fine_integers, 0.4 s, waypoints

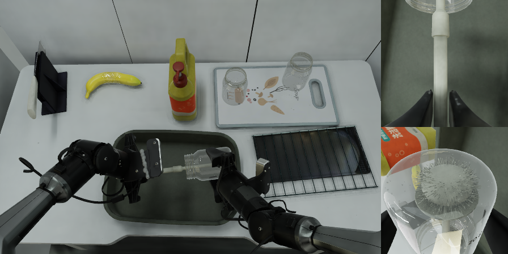R 265 -9 138, 71 48 -51, -55 -7 -83, 77. L 248 147 134, 19 -30 -93, -98 -15 -15, 15. Camera -5 0 869, 46 6 -89, 3 -100 -5
26497,-876,13756,-17511,12278,-4269,7697,24845,14707,13356,22461,-19757,5285,1479

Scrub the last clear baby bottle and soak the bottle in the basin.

26437,-848,13800,-17516,12236,-4320,5473,23943,21512,13835,22342,-19699,5560,0
